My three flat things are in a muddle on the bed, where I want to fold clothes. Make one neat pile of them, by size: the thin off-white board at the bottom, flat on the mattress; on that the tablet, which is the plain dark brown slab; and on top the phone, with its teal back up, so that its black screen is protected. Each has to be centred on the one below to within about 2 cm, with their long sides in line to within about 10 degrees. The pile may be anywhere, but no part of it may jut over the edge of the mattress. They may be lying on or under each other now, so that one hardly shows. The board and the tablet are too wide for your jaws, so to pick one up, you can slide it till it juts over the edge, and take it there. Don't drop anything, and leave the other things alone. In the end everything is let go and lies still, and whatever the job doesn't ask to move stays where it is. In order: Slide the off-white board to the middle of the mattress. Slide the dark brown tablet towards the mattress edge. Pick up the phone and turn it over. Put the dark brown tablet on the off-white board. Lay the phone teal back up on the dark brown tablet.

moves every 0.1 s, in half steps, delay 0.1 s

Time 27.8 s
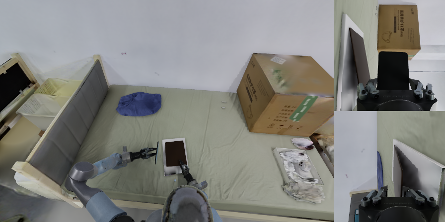C547 R532790387466524591503597476030e595773236 L489771399597500525500400500071e396703323

R501528492485500491500
R503552486473498484500
R506538481476498484500
R512528475483498485500
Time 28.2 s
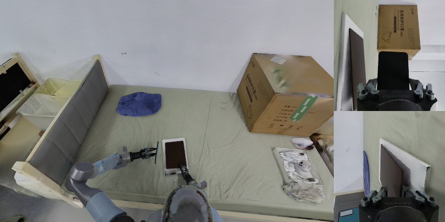C547 R532798385467538587510592463030e596773237 L489771399597500525500400500071e396703323

R515512461491500493500
R518498452
R517458444
R515418444
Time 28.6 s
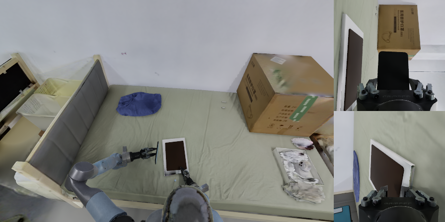C547 R535799375469545584515589457030e599770233 L489771399597500525500400500071e396703323

R472410476515490507540
R430428508525480512540
R425462519521480512540e475516516
R434476522517484511540e468520519
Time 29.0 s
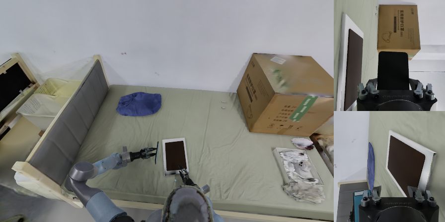C547 R527784373459533585512594469065e601768230 L489771399597500525500400500071e396703323

R440480523515488509533
R459488516509492505520
R457488514510490505507
R445480519515486507500
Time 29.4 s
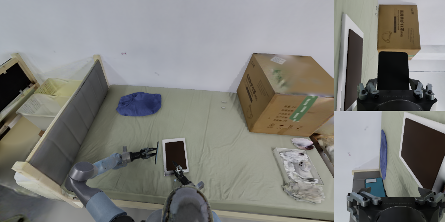C547 R515779377450522584509598480102e596772235 L489771399597500525500400500071e396703323

R440482521515486509500
R457488518510490505500
R465494513508492503500
R467490513508492503500
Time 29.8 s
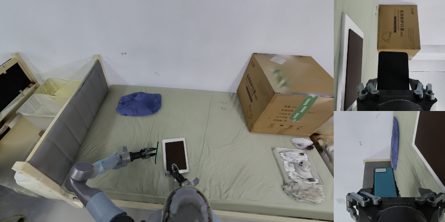C547 R505774380442511581504599490103e594774241 L489771399597500525500400500071e396703323

R467492511506494503500
R475494510506496503500
R479496508506496503500e510500525
R485500507504496502500e516498527
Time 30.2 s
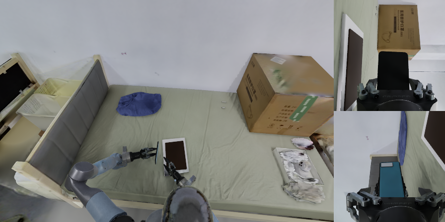C547 R499771382439504579501600495103e592775245 L489771399597500525500400500071e396703323

R488502505
R490500503502496500500
R490498503
R490500505502498502500
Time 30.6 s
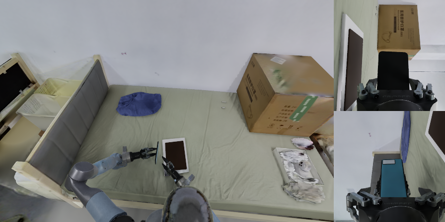C547 R496771383437502577501600498103e593776248 L489771399597500525500400500071e396703323

R488500505502498502500
R492504505e514498519
Re515496515
hold
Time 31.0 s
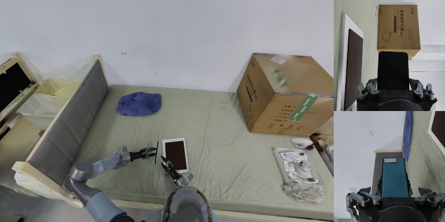C547 R495770384436501577500600499103e594776251 L489771399597500525500400500071e396703323

hold
hold
hold
hold
hold
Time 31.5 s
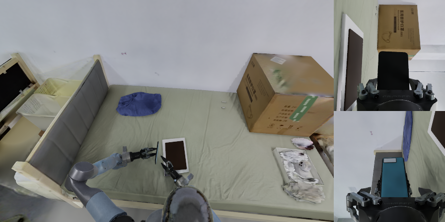C547 R495770384436501577500600499103e594776252 L489771399597500525500400500071e396703323

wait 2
R487500511
R476500520
R472498521
R485502511
R487502509e506498524
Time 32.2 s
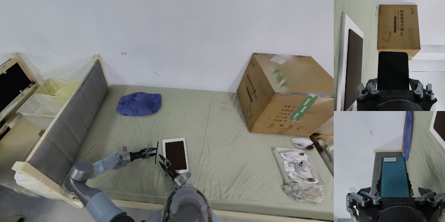C547 R491770387436501577500600499103e591777255 L489771399597500525500400500071e396703323

R487502511e508498527
R485498511
R489500509
R489500507
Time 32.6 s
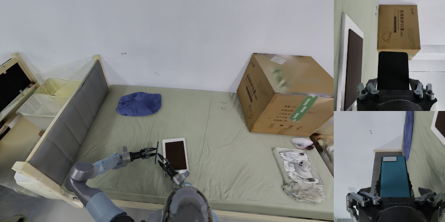C547 R488770389436501577500600499103e592776259 L489771399597500525500400500071e396703323

R491502507e508498519
R491500507e510496523
R491500507
R494500503502500500460
